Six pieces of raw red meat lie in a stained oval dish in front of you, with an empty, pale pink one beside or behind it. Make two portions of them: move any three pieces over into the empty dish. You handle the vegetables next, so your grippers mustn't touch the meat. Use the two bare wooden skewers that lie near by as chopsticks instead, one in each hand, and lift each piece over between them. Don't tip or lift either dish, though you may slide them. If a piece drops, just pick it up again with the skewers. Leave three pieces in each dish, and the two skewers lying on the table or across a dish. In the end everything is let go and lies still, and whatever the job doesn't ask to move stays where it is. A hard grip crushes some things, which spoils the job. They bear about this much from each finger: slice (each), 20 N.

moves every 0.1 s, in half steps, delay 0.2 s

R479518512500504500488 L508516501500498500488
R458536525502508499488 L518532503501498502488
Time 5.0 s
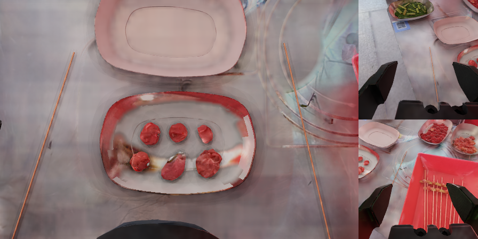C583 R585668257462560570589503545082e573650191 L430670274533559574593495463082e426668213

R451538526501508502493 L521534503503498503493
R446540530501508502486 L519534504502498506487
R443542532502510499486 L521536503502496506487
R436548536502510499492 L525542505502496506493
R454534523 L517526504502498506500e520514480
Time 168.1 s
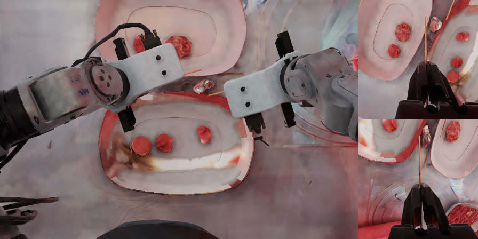C583 R529689285478597515471479593002e560615249 L487691285535592518535505406002e437636257

hold
hold
hold
R514504498509498508499 L483504496503508497499
R527506498520498514499 L467506491506514495499
R533516496525494518499 L462514493509520492499
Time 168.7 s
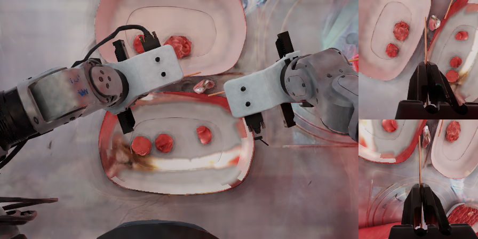C583 R530690286477596515472479594002e561616248 L487692284536592517535503406002e436636256

R526524494524490516499 L474520493511524491499
R510528494525488518499 L488524502512524490499
R499528493527490516499 L501524510512524490499
R489524493520492512499 L516520513508516494499
R484518493512494508499 L519514516506506498499
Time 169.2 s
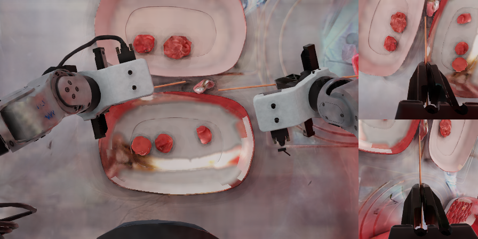C583 R535694286464587532475458587002e568619242 L480696283544588516522507403002e429637250

R484512493507496505499 L522508510
R486510493 L515508508
R486510493 L511506507
R488510492 L510506505
R491508492 L507504505
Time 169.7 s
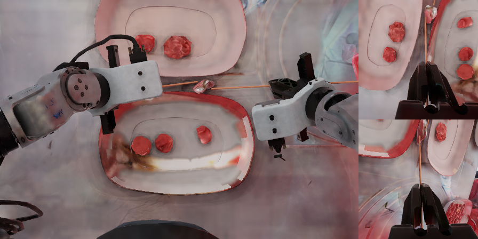C583 R533696286459582539476449582002e569622243 L484699285547587516517509402002e431640251

R490508495 L508506504
R488508495 L508506504
R488508495 L510506502
R492504496 L507504502
R495504497 L503502500
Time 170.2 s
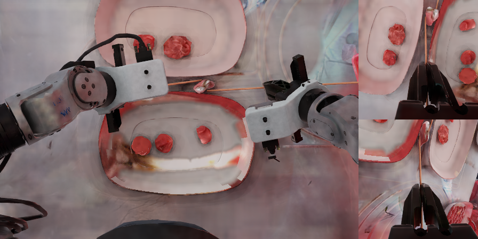C583 R531698286459582539475449582002e568623244 L486700286547587517517510402002e432641253

R496502495
R496502495e505506496
R498502494
R497500497
hold
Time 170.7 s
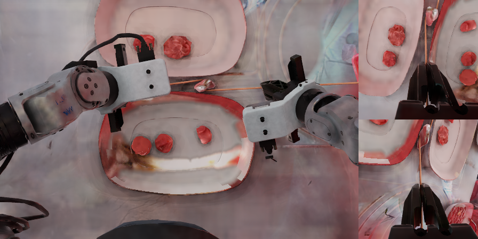C583 R531698285459582539476449583002e568623245 L486700286546587517517509402002e433641253

hold
hold
hold
hold
hold
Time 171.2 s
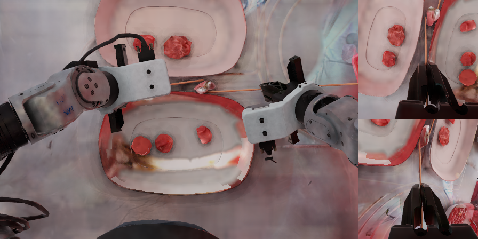C583 R530698285459583538475449583002e568624244 L487700286546587516518509402002e433641253

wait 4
R503502497500502503499 L501500504498506501499
R506504498500504506499 L501502507498512501499
R504504502500504506499 L500500503501512502499
R501504507 L499498498503508500499
R500502513 L502496493
R496502511 L501494492
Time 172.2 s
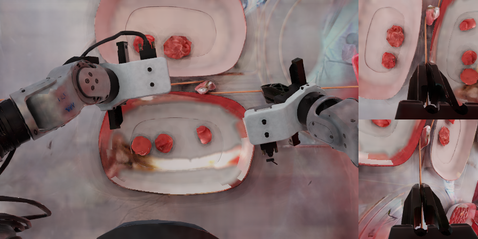C583 R531699285457582538477449583002e569624244 L487701286547587514514508401002e434641254

R499496508 L502490493500504500499
R501490507 L500486494
R502482506497504503499 L502480496496504501499
R500474506496502501499 L500476497493502501499
R495466507497502503499 L500472500493502501499
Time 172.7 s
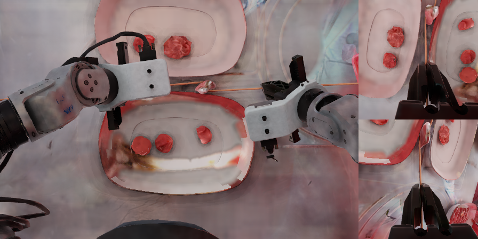C583 R531699286457582538477450583002e568624244 L487700286547587514513509401002e433640253

R495466507497500503499 L500472500492502499499
R495466510495502504499 L500472500493502501499
R494466508 L498472501493500501499
R495466512 L498474504
R495468512500500503499 L500474506
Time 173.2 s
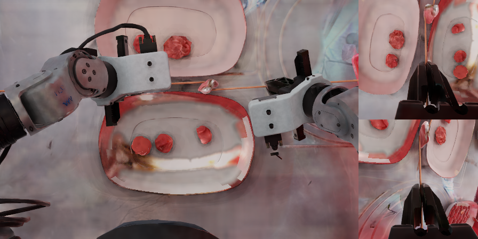C583 R532694285458584534479454586002e569622242 L487694286546588509511504401002e434637254

R494474518504500502499 L501480510500502500499
R494476524507500502499 L500482516504502499499
R498482528511500501499 L501490520509502498499
R497484531516500500499 L502492524514502498499
R497488531518500500499 L503498526514502498499
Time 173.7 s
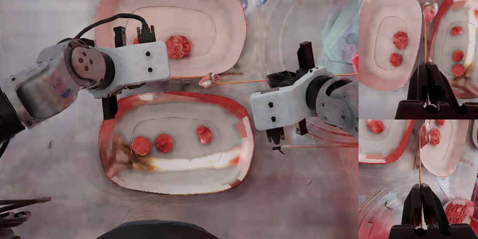C583 R532690287458584534479455587002e569620241 L486690287546589508512503401002e435635255

R497496531517500499499 L504504523514502498499
R498502528516500500499 L502510521513500500499
R502506527513502500499 L504512517512502498499
R504508523513502500499 L504514517512502498499
R502512524513500500499 L504516517512502498499
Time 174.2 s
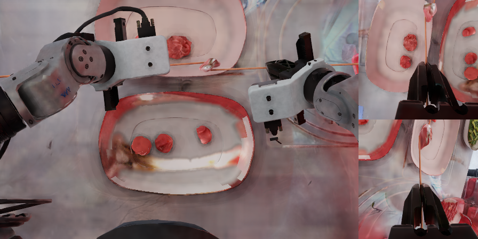C583 R531690292458581542479447582002e568621243 L487691292547587516512512401002e435636255

R502512521513500500499 L506518516510502499499
R502512521513500500499 L504520515510502499499
R502512521511500501499 L503518516510502499499
R501512523513500500499 L501518517510502499499
R502510524513502500499 L501518517510502499499
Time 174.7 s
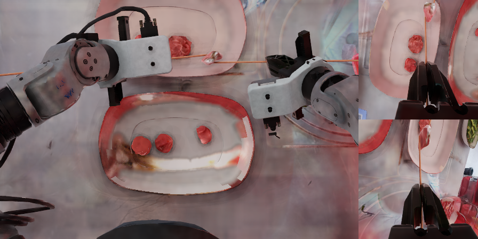C583 R532694295459578547478441578002e567624245 L488695296548585522512519402002e435639255

R501510523513502500499 L501518517510502499499
R504512523513502500499 L501518517510502499499
R504512523513502500499 L502518514510502499499
R502510521510500499499 L500516513510502499499
R503508519510500499499 L501512510508502501499
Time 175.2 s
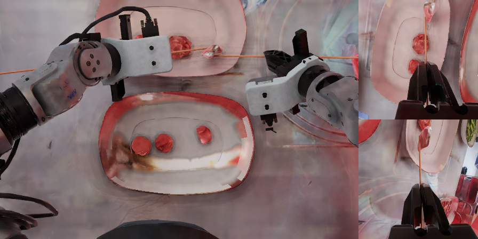C583 R532698298459575552478436574002e566627248 L488699299549583527512525404002e436642256

R504502507506502500499 L500506513
R503498497 L499502514
R502496490 L497500515
R500498487 L497500518
R507492489 L493492514
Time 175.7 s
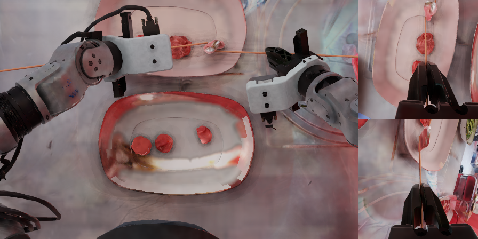C583 R533700300460573555478434572002e566629248 L488701301549582530511528405002e437644256

R512486493 L488484510
R516468494 L483468504
R515454496 L479456502
R512448495 L485448497
R509452495 L488448495
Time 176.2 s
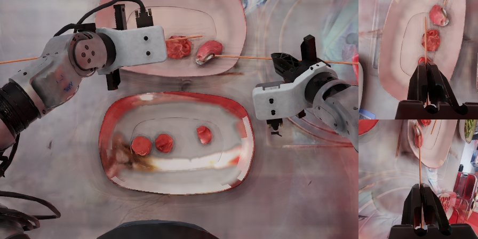C583 R535696297460573556479433572002e568626245 L485699304548582531512529405002e437643256

R505470496 L493466495
R499486498 L499482496
R496496501 L502492499
R497494503 L501492502
R498494504 L500492503
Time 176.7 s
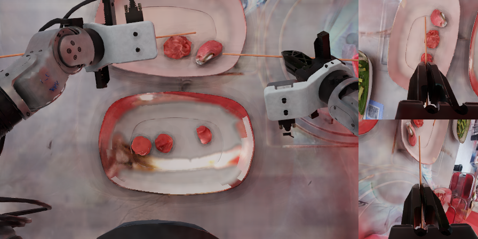C583 R537690296460573555479434572002e570622241 L483692303548582530511528405002e434639254

R498494504 L500492503
R500496503 L498494501
L500498500
hold
hold
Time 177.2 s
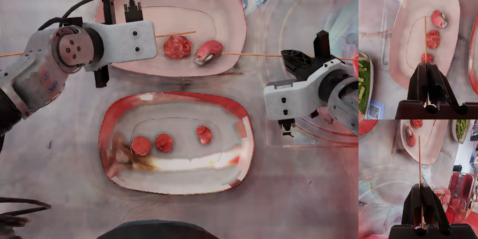C583 R537689296459573555479433572002e570622241 L483692303548582530511529405002e434638254

hold
R503498500497508500499 L492498499500494497499
R506496500493516501499 L482496497498486494499
R510494499487528503499 L468498493497476490499
R513492497484536506499 L457504489494470490499
R513492500482542507499 L454504489495468488499
R512494498481542508499 L457504489495468488499
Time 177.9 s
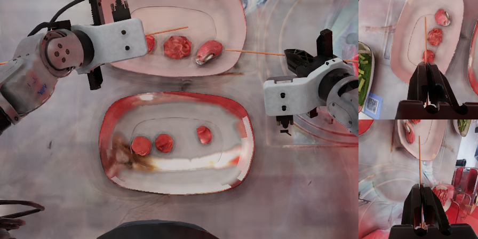C583 R538688296465575556486437576002e570621241 L479691303548580535521528406002e431638252

R510496499482542510499 L460506489495468488499
R510496499482540510499 L463508490497468487499
R510504499486540514499 L461510491497468487499
R510508499488540520499 L461510491498468486499
R510512502494542524499 L462510493498470486499
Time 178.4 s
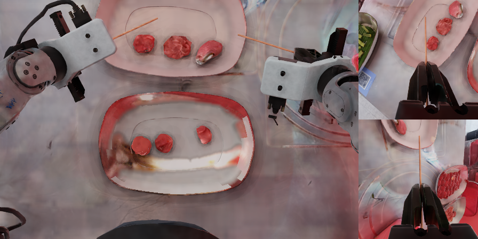C583 R541687297477580555512446583002e569619241 L470691301546578544543524413002e426638245

R513518500492542525499 L461512494500470487499
R511520501493540526499 L461512497501468486499
R511520501496540527499 L461514497501468486499
R505520503498538528499 L463514497501468486499
R504522502498538528499 L463514497502468487499
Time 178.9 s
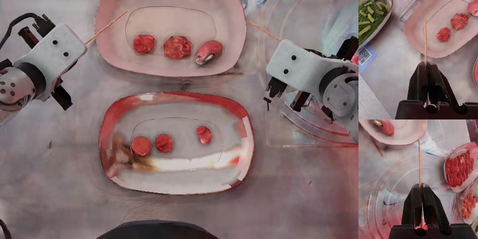C583 R544690297481580556547457577002e570621241 L460693300541573555566518427002e422638239

R500524503500538528499 L466516497502468487499
R498524504502538527499 L469518497502468487499
R497528505503536529499 L469526497502468487499
R497530505503536529499 L468530496502468487499
R495532507506536529499 L471536496504468489499
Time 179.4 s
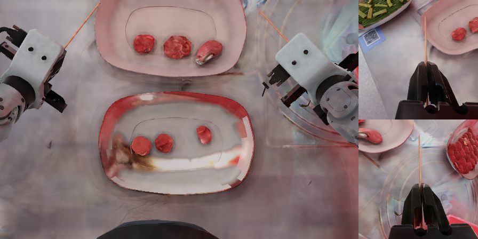C583 R545695297482577561574469560002e570626242 L453696300533568566583512445002e420639235

R495536507508536528499 L475538498504466489499
R491536505509536526499 L482540497505466490499
R487532506510536528499 L488538495507466489499
R486530502510532528499 L494538492505472490499
R488528502511526525499 L495534494506478492499
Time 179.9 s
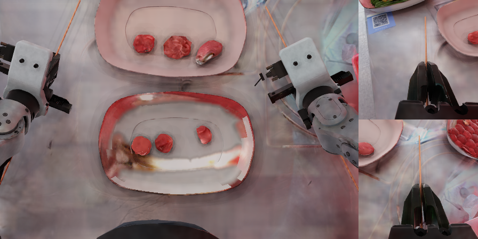C583 R543704297484571568591484538002e570634244 L450703300523562575594506466002e420644234

R495518504510518518499 L493526495505484496499
R501516504509510514499 L490524495503490497499
R503516503507504512499 L489522493502496499499
R502518499505502512499 L491524492500500497499
R502512499502502509499 L494520490
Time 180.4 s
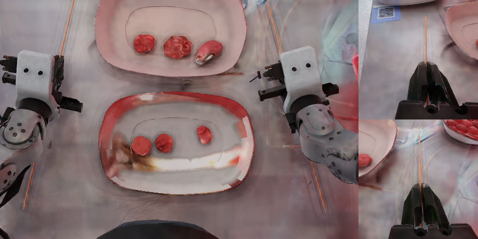C583 R541709298485564575597496523002e569642244 L450707300516557581598501480002e421650235

R502510496 L495520491
R500514494 L497522490
R502516493 L497524490
R502516493e502516490 L495524488
R502516493e504516489 L495522488
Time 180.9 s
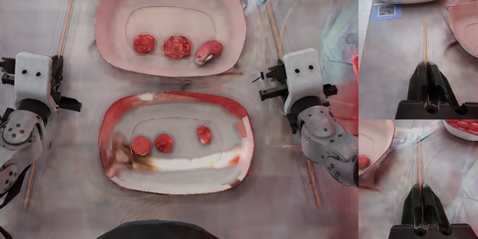C583 R541711299483562577597500523002e569645244 L449709300517555582598499480002e422651235

R500512494 L495518488
R499504496 L497516487
R501506492 L497516487
R501506492 L497514487
R504506492 L498510491
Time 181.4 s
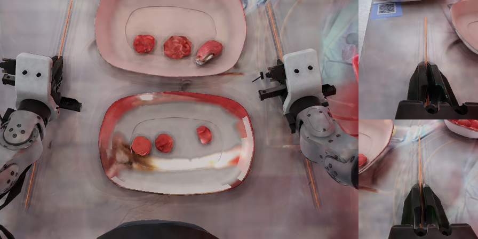C583 R541712299483562577598500522002e569647243 L449710301517555582598500480002e422652235

R502506493 L499506496
R500504494 L497504497
hold
hold
hold
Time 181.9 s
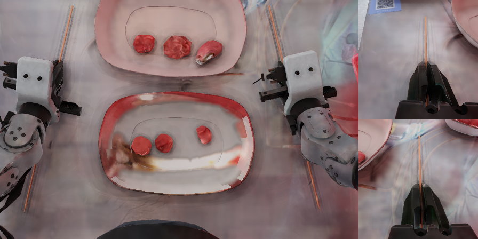C583 R541713298483562576598500522002e569647242 L449712299517556581598500479002e422653235

hold
hold
R500502500500500500514 L500502500500500500514
R500502500500500500505 L500504500500500500505
hold
hold
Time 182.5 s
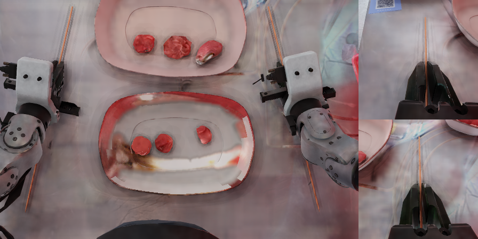C583 R541713298483562576598500522006e569647242 L449712299517557581598500479007e422653235

L502500499500500500505
R499500498500498500505 L502500499500500500506
R499500498500498500505 L500500500500500500505
hold
hold
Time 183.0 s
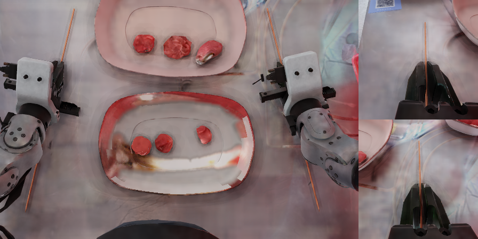C583 R541713298482562576598500522004e569647242 L449713299517556581598500479005e422653235

R502502499500500500509 L500500500500500500509
R502500499500500500509 L501500502500500500509
R503500500499502498505 L500500500500500500505
hold
R506502500
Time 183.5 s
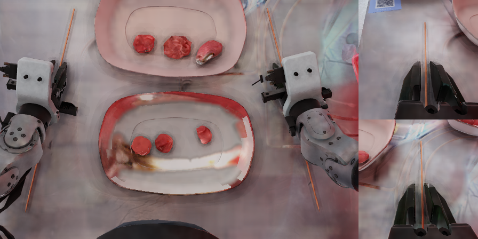C583 R540713298481562576597501523013e569647242 L449713299517556581598500479014e422653235

hold
R503490500 L500490500
R500480500 L500480500
R498454494501498502511 L500454494500500500511
R490426495504498505511 L499434490500498500511
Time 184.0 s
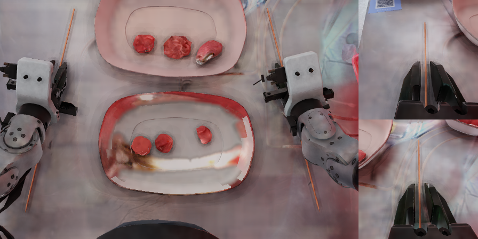C583 R542713298483563576597499522013e569646242 L449712299517556581598500479014e422652234

R491404484504498505528 L501412476499500498527
R490398469502498506522 L502404465500500497522
R488400455502496506537 L504406452499502496536
R485406448502494506527 L507414447499502496526
R482428457502494506527 L509434455499502496525
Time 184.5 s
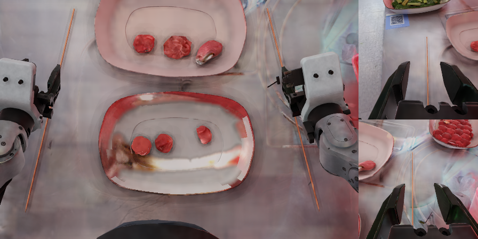C583 R545699294486563576598497520043e574635237 L446698295515556581598503480044e418640230

R483444470502494506514 L509452464499502496513
R478470487502494506507 L511474483500504494507
R486480499504496505500 L505488493
R484488506505496506500 L506498498
R488488507505496506500
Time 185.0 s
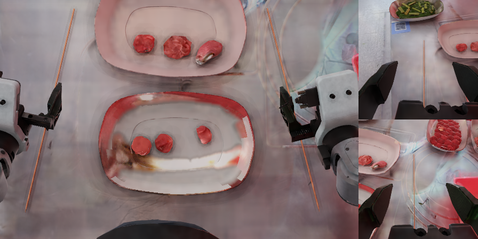C583 R546685285486564575598498521081e577624225 L445684287515556581598502480081e419626221

R488488507504498505500
R491488508504498505500
R492490506
R494494502
R497494503
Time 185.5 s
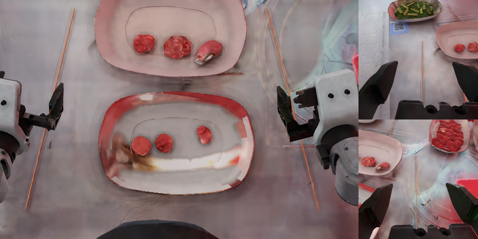C583 R545685285483563576598499522081e577624225 L446683287517556581598501479081e419626221

hold
hold
hold
hold
hold
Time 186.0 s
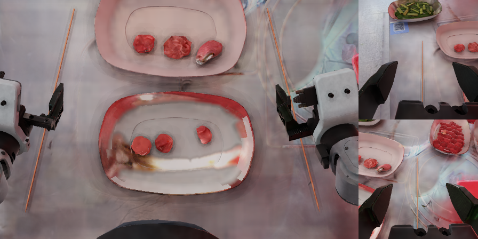C583 R544684286482562576597500522081e577624225 L446683287517556581598501479081e419626221

hold
hold
hold
hold
hold
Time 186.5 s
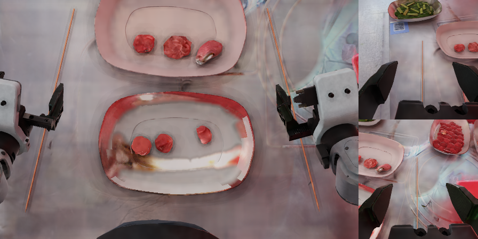C583 R544684286482562576597500522081e577624225 L446683286517556581598501479081e419626221

hold
hold
hold
hold
hold
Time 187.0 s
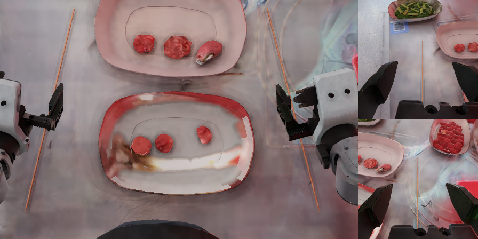C583 R544684286482562576597500522081e577624225 L446683286517556581598501479081e419626221

done
